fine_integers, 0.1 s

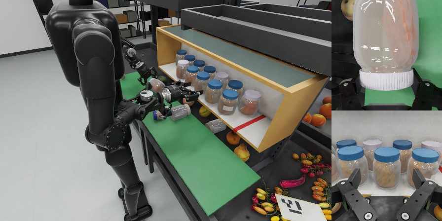R 405 -135 341, 99 11 -9, 11 -99 0, 86. L 335 301 150, 45 -24 -86, -89 -17 -42, 72. Camera -9 -719 769, 31 71 -63, 91 -41 -1
40463,-13514,34075,-22614,-1310,-20694,8639,33508,30144,15019,-21830,19357,-7803,7201

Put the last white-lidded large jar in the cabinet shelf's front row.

40466,-13493,34067,-22625,-1322,-20677,8740,34237,30341,18723,-19344,20150,-7775,3128
